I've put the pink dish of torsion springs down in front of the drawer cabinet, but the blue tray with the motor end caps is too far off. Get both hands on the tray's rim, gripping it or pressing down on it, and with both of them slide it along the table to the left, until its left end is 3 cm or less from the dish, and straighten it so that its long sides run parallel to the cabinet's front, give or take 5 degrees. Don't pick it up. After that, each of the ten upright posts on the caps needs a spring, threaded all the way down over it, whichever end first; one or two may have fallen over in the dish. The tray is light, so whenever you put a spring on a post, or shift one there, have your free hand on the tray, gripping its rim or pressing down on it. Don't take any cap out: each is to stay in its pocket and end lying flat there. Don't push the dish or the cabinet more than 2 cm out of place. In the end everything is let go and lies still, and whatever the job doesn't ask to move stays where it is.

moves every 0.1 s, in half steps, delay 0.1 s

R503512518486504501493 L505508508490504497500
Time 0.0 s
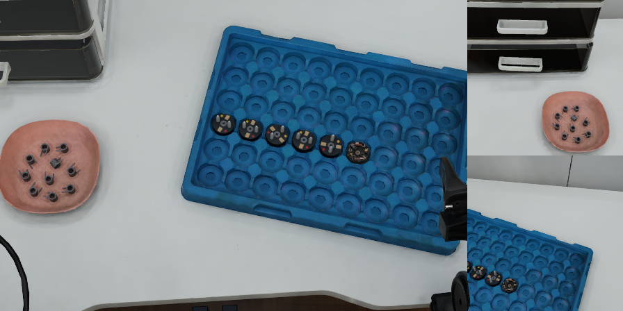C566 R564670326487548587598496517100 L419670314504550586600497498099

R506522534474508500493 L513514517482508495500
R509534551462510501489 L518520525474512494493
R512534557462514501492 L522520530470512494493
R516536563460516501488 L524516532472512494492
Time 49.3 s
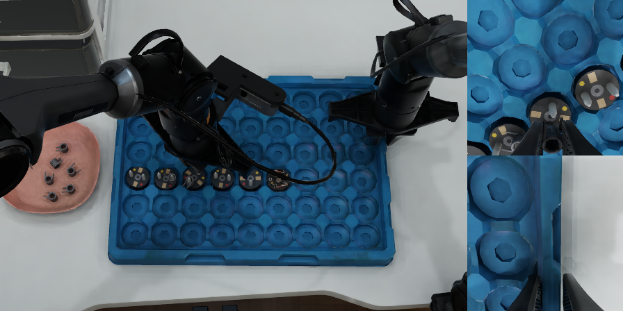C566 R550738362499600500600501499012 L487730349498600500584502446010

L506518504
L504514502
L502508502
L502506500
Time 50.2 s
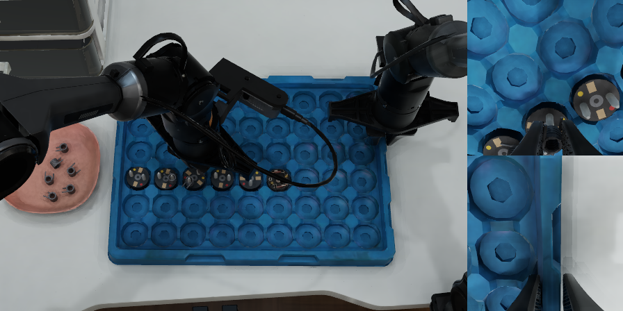C566 R550738362499600500600501499012 L488732350499600501584501446010

hold
L498504500
L498506500
L498508500
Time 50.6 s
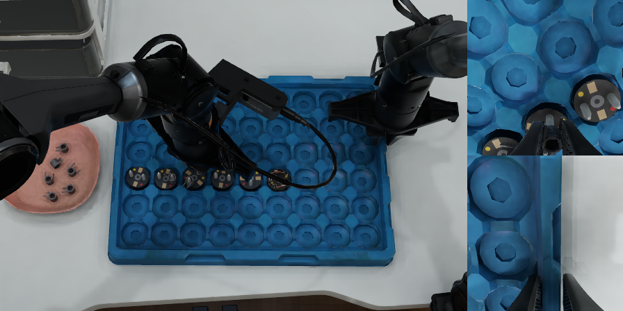C566 R550738362499600500600501499012 L488733350499600501584501446010

L498508500
L500508502
L500508502
L500506502
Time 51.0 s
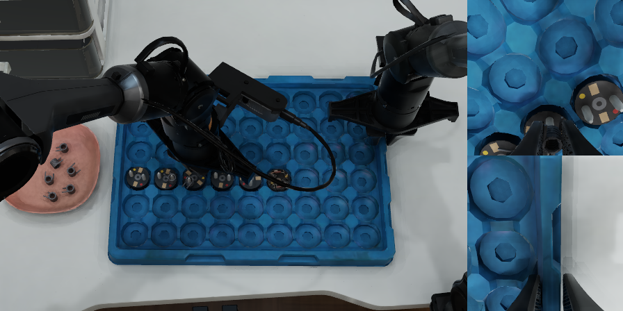C566 R550738362499600500600501499012 L488734349499600501584501446010

hold
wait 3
L498504502
L498508502
L498510502
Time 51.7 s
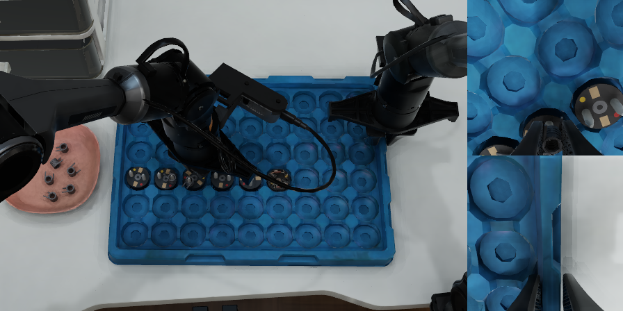C566 R550738362499600500600501499012 L488735349500600501584501446010

L498512502
L498508502500500500509
L498504502500500500509
L498500502500500500506
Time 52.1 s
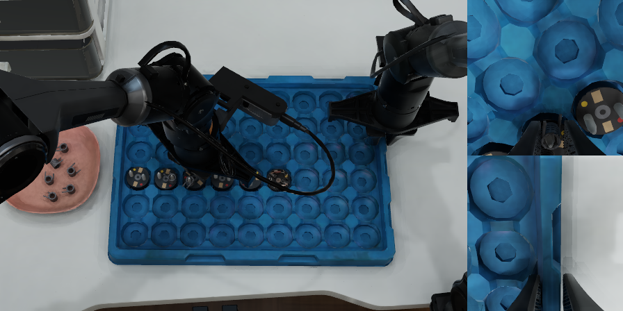C566 R550738362499600500600501499012 L488736349499600501584501446015

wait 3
L498484502
L498470502
L474456498500488500500
L452446499500478500500
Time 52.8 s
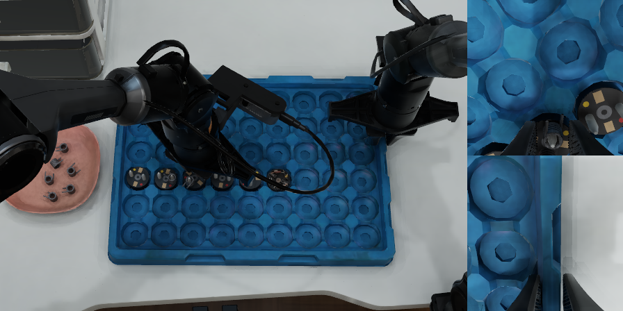C566 R550738362499600500600501499012 L488735350500600501584501446018

L428458497498466500500
L414476496498460500500
L410488494498458500500
L412492496500458500500
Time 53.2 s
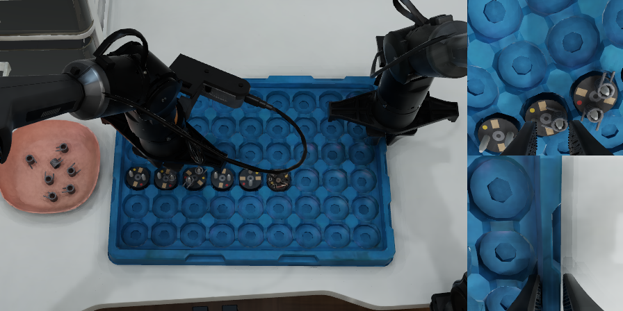C566 R550738362499600500600501499012 L478730349499600500591501458018

L418492500502458498500
L418492504502458498500
L416494504504458498500
L416494502504458498500
